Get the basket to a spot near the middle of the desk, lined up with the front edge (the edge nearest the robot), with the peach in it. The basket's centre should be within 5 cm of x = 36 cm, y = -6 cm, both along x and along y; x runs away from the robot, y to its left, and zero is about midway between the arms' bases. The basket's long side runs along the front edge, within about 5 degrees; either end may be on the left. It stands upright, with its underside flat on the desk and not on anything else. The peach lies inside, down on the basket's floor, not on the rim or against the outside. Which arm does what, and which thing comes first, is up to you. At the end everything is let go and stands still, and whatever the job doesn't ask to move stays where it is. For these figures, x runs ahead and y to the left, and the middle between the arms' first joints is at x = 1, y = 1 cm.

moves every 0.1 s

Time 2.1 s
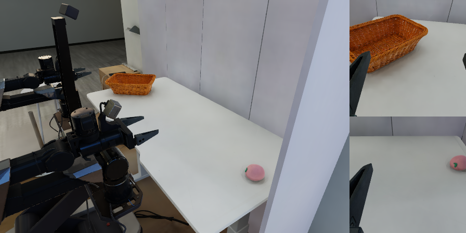C529 R479592402585497553553499415097 L385593543580500560560495420097

R502496500498501503500 L500498501498499503463
R504491499496502506500 L501496501496499507463
R511484500494505511500 L503492504491497512477
R516480501492506514500 L505491507488496515495
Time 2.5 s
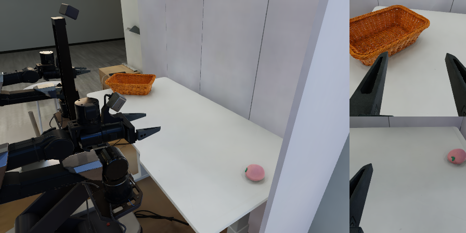C529 R481589402586509550551499414097 L385592543578513561562495422060

R528481504490508517500 L508490513485495517500
R536482508490507519500 L511491516483495518500
R548490510490508521500 L515494522480495517500
R555495511491508520500 L516497528479494516500
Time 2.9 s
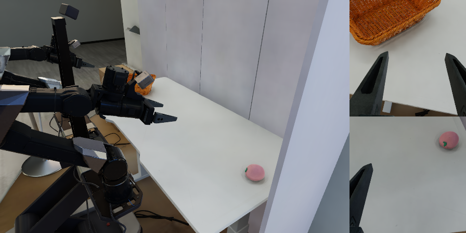C529 R496583405584537539543500410097 L390589550568544559568493427060

R562505510491508520500 L515502535478493515500
R566510511492508520500 L515505539477493513500
R568519508493508519500 L515510543476493511500
R567523507493507518500 L514514547475493510500
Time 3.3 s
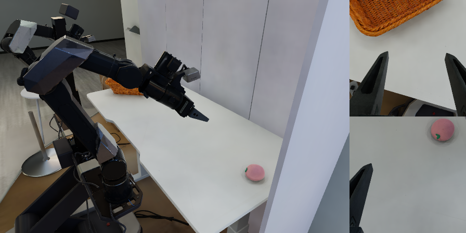C529 R520588410574561527534500406097 L395590564554570546576483437060

R565529503494506517500 L510520551475493508500
R564532501495506516500 L508523553475493506500
R561537498495506516500 L503527555474492505500
R559540497496506516500 L500530556475491503500
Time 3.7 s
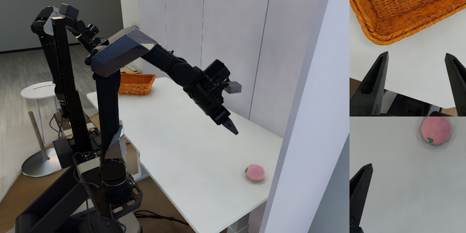C529 R544601410560578517527500404097 L398599584545586524582470452060

R556543494496506515500 L494534555475490502500
R554546491496506515500 L490537552475491500500
R547547489497505514500 L488537547477491499500
R542546488498505513500 L486536541480491499500
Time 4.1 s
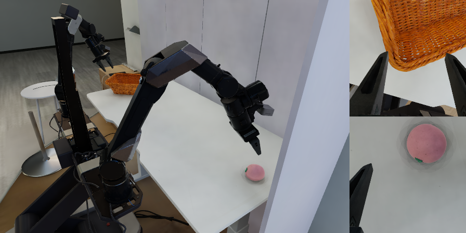C529 R563619408544589509520500402097 L395612602543590501587459473060

R530536490498504510500 L488527528485493498500
R522526492499503507500 L490520520489495498500
R511511495499502503500 L494511510494497499500
R506500497 L498503505
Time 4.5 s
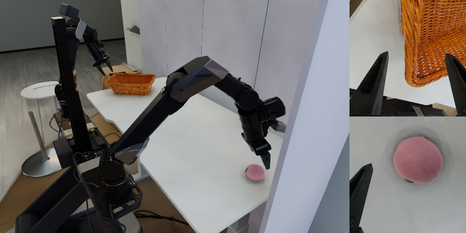C529 R570629405535593507518500402097 L392619609545589492588455484060

R502496499
R501496499
R501497499
R501497499
R500497499
R500498499
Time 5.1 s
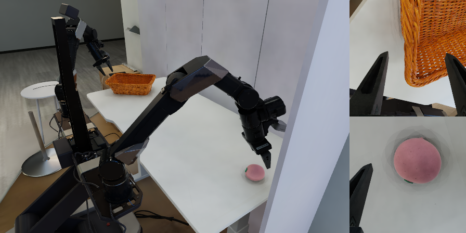C529 R570628405536593506517500401097 L392619609545589492588454485060

hold
hold
hold
R500510499 L502509502
R501518499 L505519505500501500500
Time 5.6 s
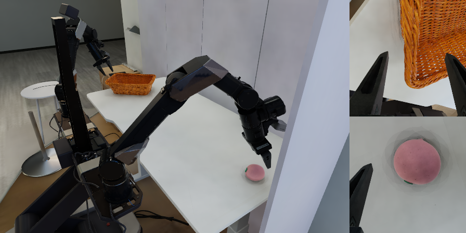C529 R570629405537593506517500401097 L392620610545589493587454484060

R499528499 L510529503
R497536499 L514537499499502500500
R495534499 L515535496498502500500
R495529499 L513530495
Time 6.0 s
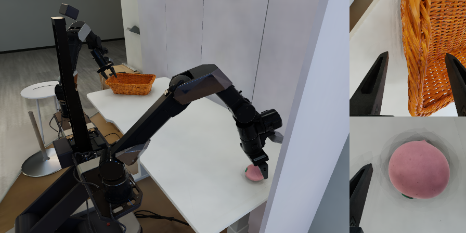C529 R570640405536593506517500401097 L397631611546589493587454483060

R496520499 L510521496
R497515499 L507516496
R499509499 L504510498
R500505500 L502506499
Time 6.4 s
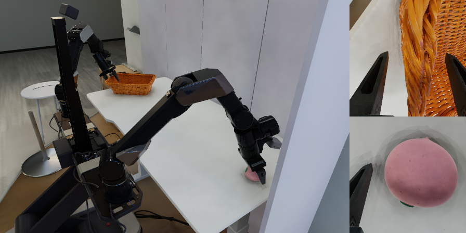C529 R569645405536593506517500401097 L399635610546589493587454483060

L501503499
L501502500
L501502500
L501503499
L500503499
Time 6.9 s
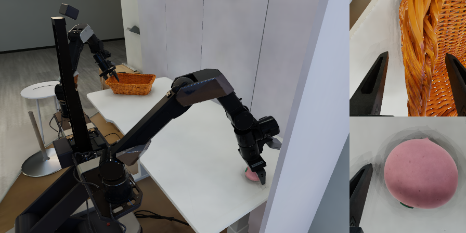C529 R569645405536593506517500401097 L399636610546589492587454483060

hold
hold
hold
hold
R500500500501500500460 L500500500500500500460
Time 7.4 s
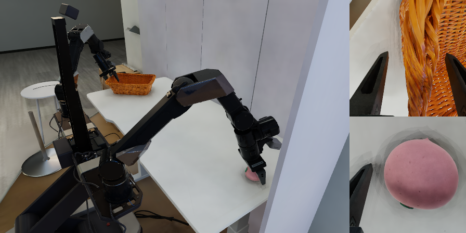C529 R569645405536593506517500401090 L399636610545589492587454483053

R500500500501500500460 L500500500500500500460
R499500499500500500460 L500500500500500500460
R499500500500499500460 L500500500500500500474
R499500500501500500460 L500500500500500500483
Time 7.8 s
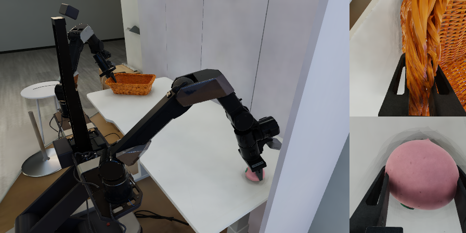C529 R569645405537593506517500401057 L399636610545589492587454483018

R499500500501500500460 L500500500500500500483
R499500500500500500460 L500500500500500500483
R494491506 L505492493
R489483511 L510484486
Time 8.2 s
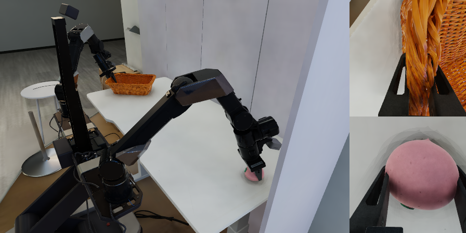C529 R568644405536593507516501401057 L400636609545589492587454484018

R479467523500497500490 L524479468500506500490
R473456531500494499490 L534474456501511500490
R467450538500490498490 L543481447501515499490
R463449541500489498490 L545489442501516499490
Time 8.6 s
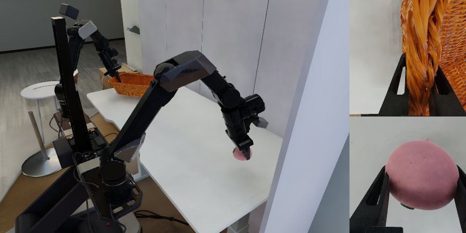C529 R557629417535593510525501403057 L413630592542589485585455472018

R457456545500489499490 L546496439501516499490
R455461548500488499490 L546497438501516499490
R452470550500488499490 L545498439501516498490
R451475551500488499490 L546498440501516498490
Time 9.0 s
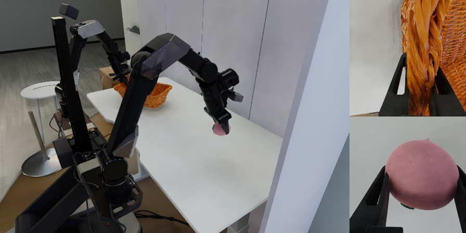C529 R539615435534593515538501408057 L430631568538589476578455457018

R449482552500487500490 L546497439501516498490
R448487553500487500490 L546497439501517498490
R448494554500488499490 L546498439501517498490
R448497555500488499490 L547499440501516498490
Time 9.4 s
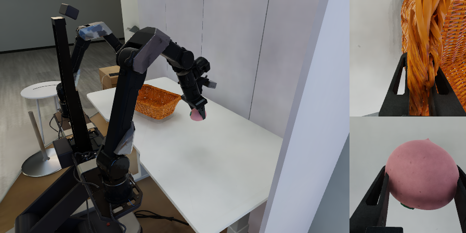C529 R519612454531593519551501414057 L446631545533589469567455441018

R447499555501487499490 L548499440500516498490
R447500555501487499490 L548499440500516498490
R450501551500488499490 L545498443500515498490
R453501549500488500490 L543498445500514498490
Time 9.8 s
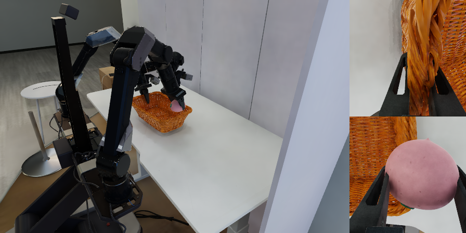C529 R500612474528593524564501423057 L463632523526589463554455429018

R465500537500491500490 L533498459500511498490
R475500527500494499490 L525497471500508498490
R488499513 L513496486500503499490
R495498506 L508495495
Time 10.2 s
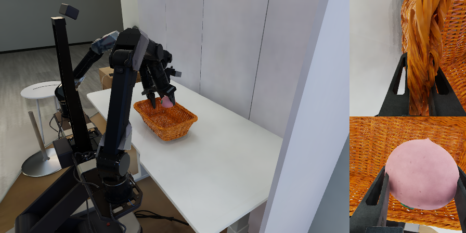C529 R492612482526593526569500428057 L470633512522589461548455424018

R499499502 L503494499
L503494500
L503495500
L503495500
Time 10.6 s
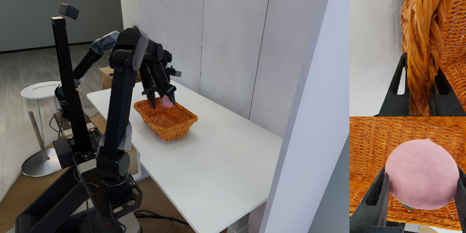C529 R492612483527593526569500428057 L470633512522589461548455424018

L503495500
L502495500
L502496500
hold
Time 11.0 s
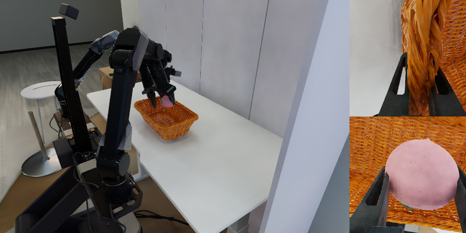C529 R491612483527593526569500428057 L471632512523589461547455424018

hold
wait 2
R500510500 L499505500
R499520500 L499509500
R498536498 L499511500
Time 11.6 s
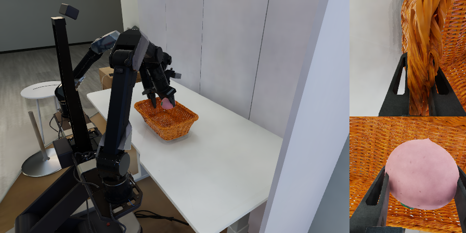C529 R492616483527592527569501428057 L471633512524589461547454424018

R498546497 L499513500
R497547495 L499512500
R497544495 L499510500
R498535497 L499507500
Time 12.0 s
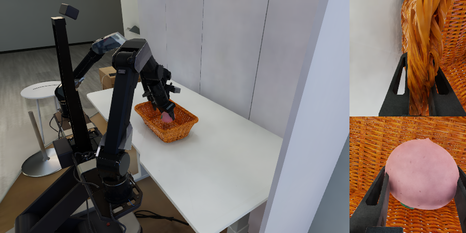C529 R491633483527593527569501428057 L471636512524589461547454424018

R499529497 L499505500
R499522498 L499504500
R499517498 L499504500
R499509499 L498505500
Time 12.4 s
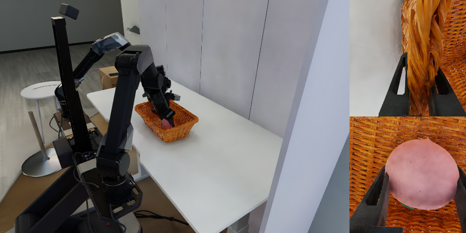C529 R490640482527593526569500428057 L472636512524589461547454425018

R500503499 L498504500
L499503500
L500502500
hold
R500500500500499500532 L500501501500500500533
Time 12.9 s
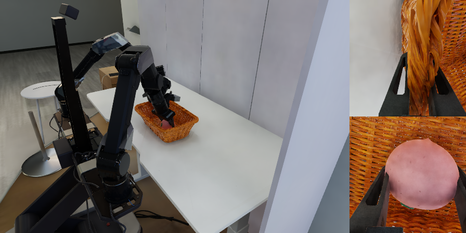C529 R490641482527593526569500428059 L472636512525589461547454425021

R500500499500499501532 L500500501500500500533
R500499499500500501526 L499500501500500500526
R499498499500500500507 L498499501500500500506
R499487499 L496492505
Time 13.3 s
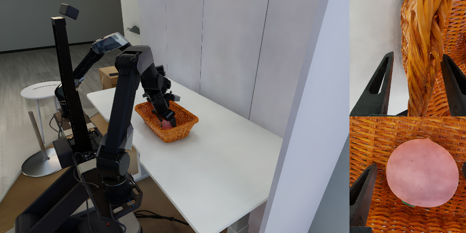C529 R490640482526593526569500428087 L472636512525588460546453425049

R498477498 L495484508
R496457497 L489469514
R495442496 L485457518
R491434487507499494500 L474450518501499499500
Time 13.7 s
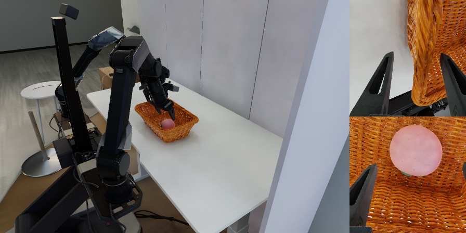C529 R489625479527593526570499428087 L466625517523589460547454425049

R488433477513499488500 L465450516501498499500
R482446463514499487500 L459458510500497499500
R480458457514499488500 L457468507500497500500
R484474463509499491500 L466479503
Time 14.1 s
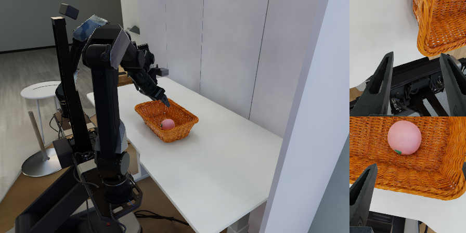C529 R483605466542581541570500429087 L452610521526589462549454426049

R488484473506499494500 L476485502
R494493488503499497500 L488493501
R497498495 L494498500
L497501500
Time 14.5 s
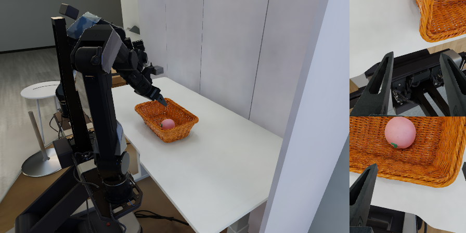C529 R481602461545577545570500429087 L448607522527589462549454426049

L498501500
hold
hold
hold
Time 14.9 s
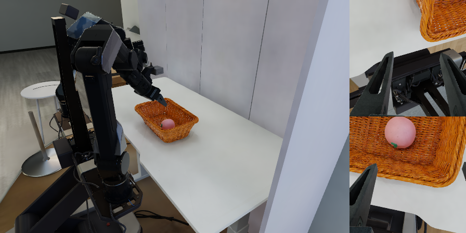C529 R481602461545577545571500429087 L448607522526589462549454426049

hold
hold
hold
hold
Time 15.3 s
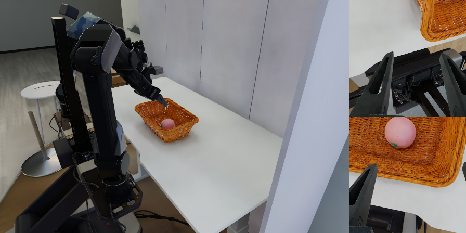C529 R481602461545577545571500429087 L448607522526589462549454426049

hold
hold
hold
hold
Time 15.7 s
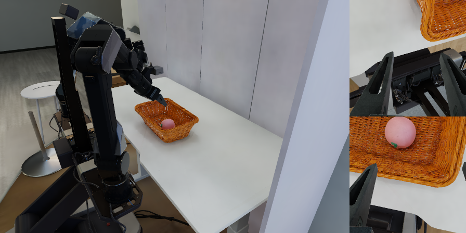C529 R481602461545577545571500429087 L447607522526589462549454426049

done
